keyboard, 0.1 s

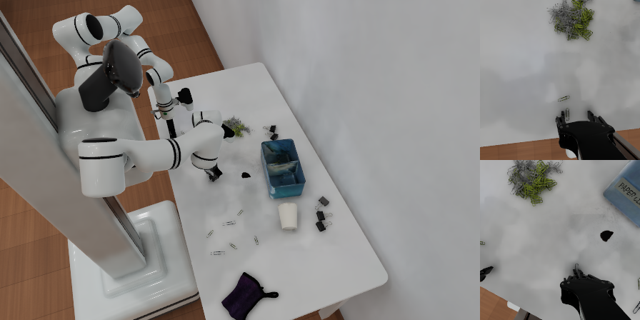R -107 1074 679, 0 100 -1, 79 0 -61, 8. L -278 1073 871, 1 100 -5, 28 -6 -96, 62. Camera 1088, 0 82 58, 100 0 0

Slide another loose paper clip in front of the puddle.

R> d1 r5 x8 L> w1
